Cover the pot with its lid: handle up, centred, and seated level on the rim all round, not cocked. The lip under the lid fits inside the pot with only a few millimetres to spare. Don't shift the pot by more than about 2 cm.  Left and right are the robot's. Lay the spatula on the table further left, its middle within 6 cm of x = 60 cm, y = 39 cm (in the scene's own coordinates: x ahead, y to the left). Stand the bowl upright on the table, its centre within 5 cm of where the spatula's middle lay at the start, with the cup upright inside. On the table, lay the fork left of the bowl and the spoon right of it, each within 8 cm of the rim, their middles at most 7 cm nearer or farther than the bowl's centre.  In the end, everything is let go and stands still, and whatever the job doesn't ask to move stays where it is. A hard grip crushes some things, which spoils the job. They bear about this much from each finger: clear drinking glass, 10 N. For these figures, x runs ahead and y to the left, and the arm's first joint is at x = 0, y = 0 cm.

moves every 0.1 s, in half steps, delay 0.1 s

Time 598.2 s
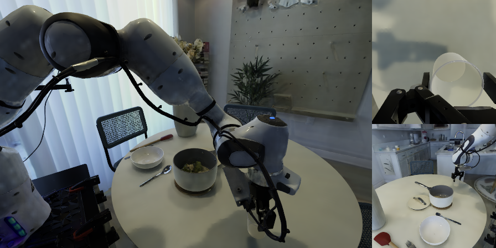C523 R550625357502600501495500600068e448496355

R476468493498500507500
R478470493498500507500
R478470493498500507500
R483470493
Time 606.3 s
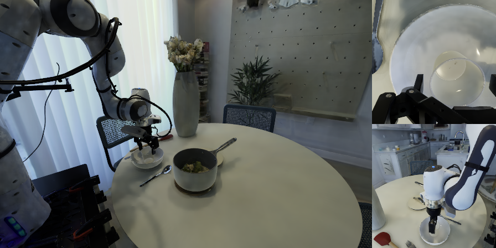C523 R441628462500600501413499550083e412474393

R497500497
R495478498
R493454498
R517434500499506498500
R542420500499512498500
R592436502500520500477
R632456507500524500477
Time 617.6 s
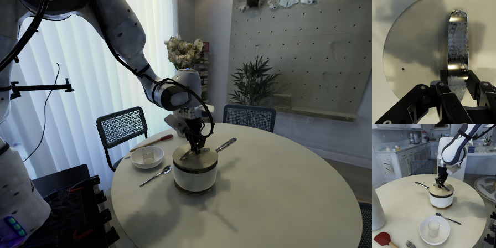C523 R504603424508600505448500585027e421467372

R502518499
R503520501
R503522501
R504524501
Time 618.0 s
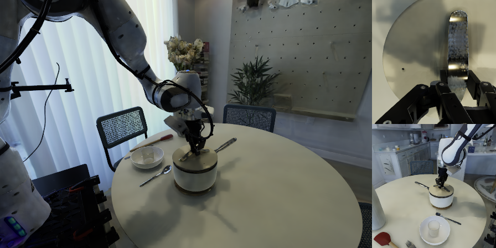C523 R504605424508600505448500585027e422467372

R504522501
R504520501
R504516501
R506512500
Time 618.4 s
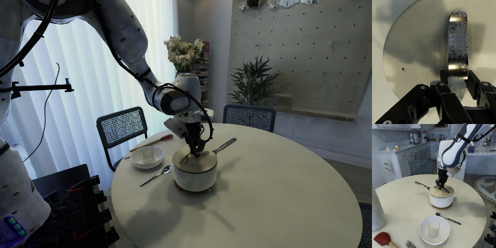C523 R504607424508600505448500585027e423468373

R506508500
R506506500
R506506500
R506506500
R506504500
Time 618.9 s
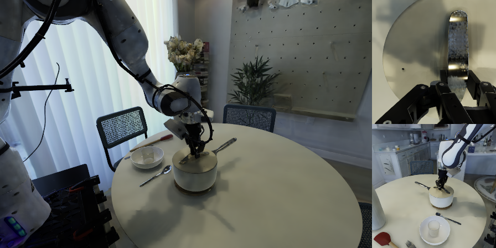C523 R504608424508600506448500585027e423469373

R504504501
R504502499
R504502499
hold
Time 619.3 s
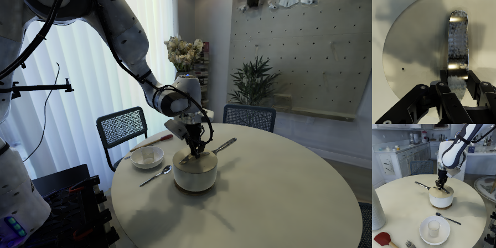C523 R505608424509599506448500585027e423469373

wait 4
R497500499498500501519
R497500499498500501519
R497500499498500501519
R496502499499502503513
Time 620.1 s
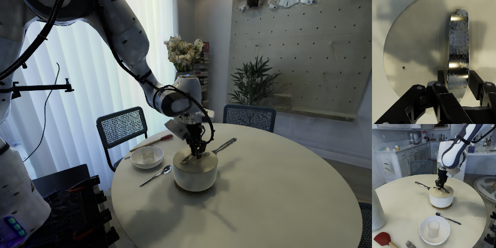C523 R506608425509599505447500585042e424469373

R491504499
R491504499
R491504499
R493504498
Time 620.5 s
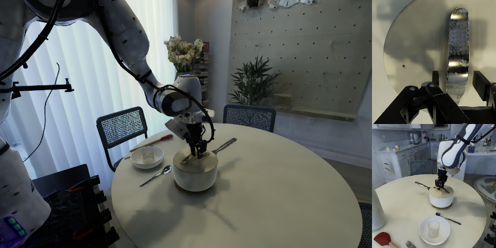C523 R505608425509599505447500585046e424469373

R495504498
R497502499
hold
hold
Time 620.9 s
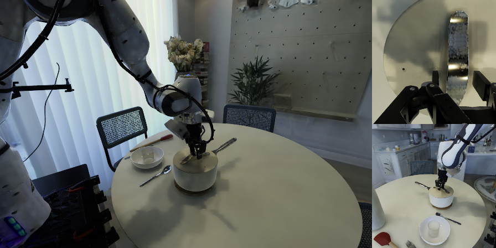C523 R505608424508600505448500585046e424469373

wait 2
R498478501
R496456499
R496422499
R493390498
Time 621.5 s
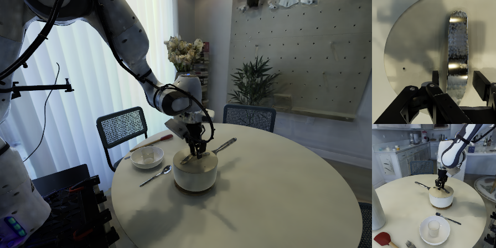C523 R505606424508600504448500586046e422468372

R490380497
R489382498
R484406497
R484428497
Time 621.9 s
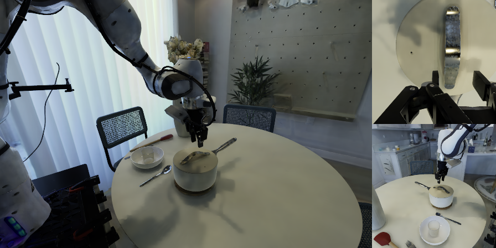C523 R506590424508600504449501586046e416462369

R484458497
R486480496
R487492498
R487496498
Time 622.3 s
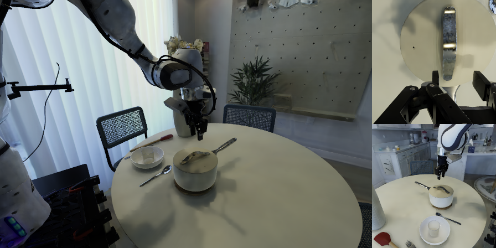C523 R506585424509600504449501586046e413460368

R487494498
R487494498
R489494498
R492494494
R495494493
